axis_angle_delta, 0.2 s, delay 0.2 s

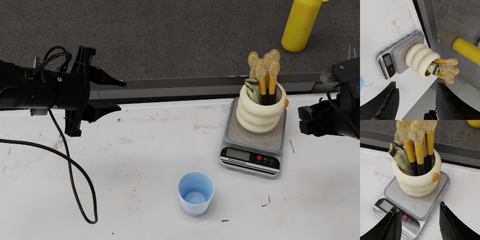R 372 -263 232, 70 23 -67, 29 -96 -3, 38. L 398 94 261, 42 -66 -62, 66 -25 71, 36. Camera 8 -8 717, 59 -2 -81, -4 -100 0

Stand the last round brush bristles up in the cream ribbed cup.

right position: -5.8 -2.3 1.5; rotation: -0.01 -0.27 -0.96 11.7; gripper: 3.8
left rotation: 0.34 -0.69 -0.64 0.1; gripper: 3.8
